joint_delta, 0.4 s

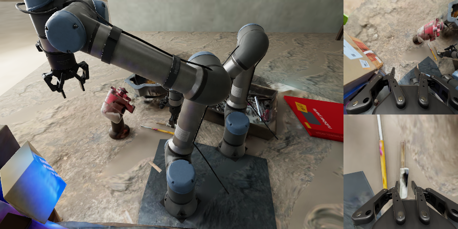R joints -57 -90 -141 -36 90 8, 374 -136 24, 4 3 -100, 40 -91 -1, 42. L joints -41 -77 -74 -114 82 53, 372 387 514, 16 -4 -99, -10 -99 2, 61. Camera -307 589 892, 55 -56 -62, -72 -69 -1

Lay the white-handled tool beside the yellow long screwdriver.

R505591537372500505501 L500500500500500500501
